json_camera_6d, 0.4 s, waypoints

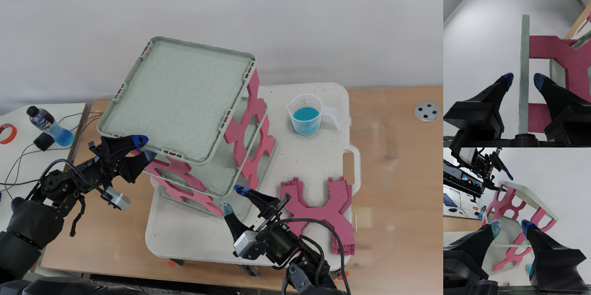R 17 94 762, -71 -66 25, 55 -74 -39, 38. L -141 -5 777, 89 -45 -2, 24 46 86, 40. Camera 993, -23 -46 -86
{"right": {"position": [0.017, 0.094, 0.762], "rotation": [-0.441, 0.136, -0.887, 0.551, -0.739, -0.388], "gripper": 0.038}, "left": {"position": [-0.141, -0.005, 0.777], "rotation": [0.374, 0.769, -0.518, 0.244, 0.457, 0.855], "gripper": 0.040}}

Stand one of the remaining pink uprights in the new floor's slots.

{"right": {"position": [0.063, 0.094, 0.794], "rotation": [-0.501, -0.122, -0.857, 0.669, -0.683, -0.294], "gripper": 0.043}, "left": {"position": [-0.169, 0.026, 0.765], "rotation": [0.374, 0.769, -0.518, 0.246, 0.456, 0.855], "gripper": 0.040}}
